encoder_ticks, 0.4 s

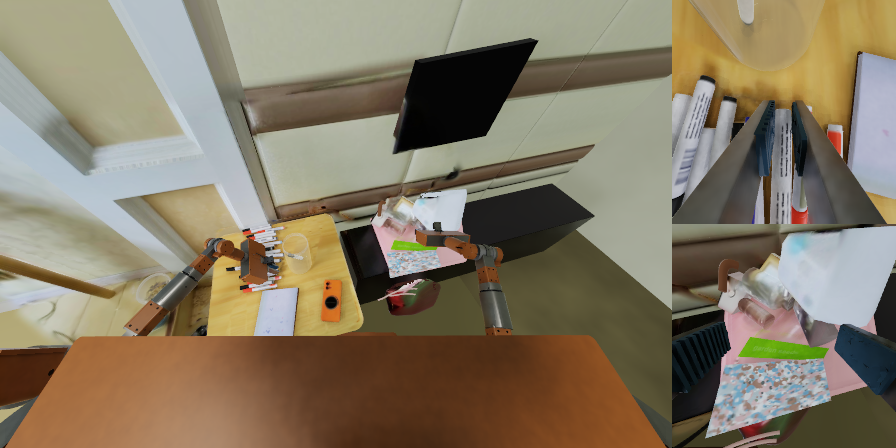R joints 110 -79 -85 -78 15 53 -7, 596 -395 139, 73 -1 -68, -2 -100 -1, 88. L joints -100 -77 117 -85 -40 70 54, 472 250 44, 13 -48 -87, -96 -26 0, 12. Torso joints 27. Base. Camera 59 2 883, 62 -1 -79, 0 -100 1
3299,1152,1078,1159,2216,2646,1964,88,911,1172,3378,1077,1597,2844,2667,12,27,0,0,2048

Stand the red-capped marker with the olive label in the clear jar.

3299,1152,1078,1159,2216,2646,1964,88,935,1219,3350,1065,1538,2845,2724,0,27,0,0,2048
